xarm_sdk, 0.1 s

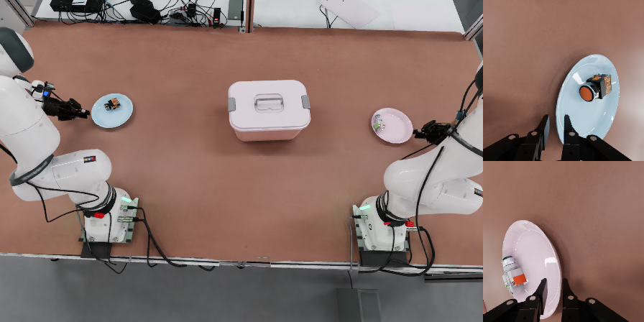R 352 -747 48, 37 54 -76, -43 -63 -65, 22. L 395 716 47, 25 -60 -76, 29 -70 65, 22. Camera -271 25 1118, 40 -1 -92, 3 -100 2
right.set_servo_cartesian([351.8, -746.8, 48.2, -139.4, -0.1, -34.6])
right.set_gripper_position(211)
left.set_servo_cartesian([395.1, 716.3, 46.7, 139.3, 0.2, 22.5])
left.set_gripper_position(207)

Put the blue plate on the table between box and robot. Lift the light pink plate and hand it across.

right.set_servo_cartesian([350.5, -743.1, 35.4, -140.6, -0.2, -34.6])
right.set_gripper_position(205)
left.set_servo_cartesian([397.7, 710.9, 34.9, 140.5, 0.0, 22.4])
left.set_gripper_position(205)
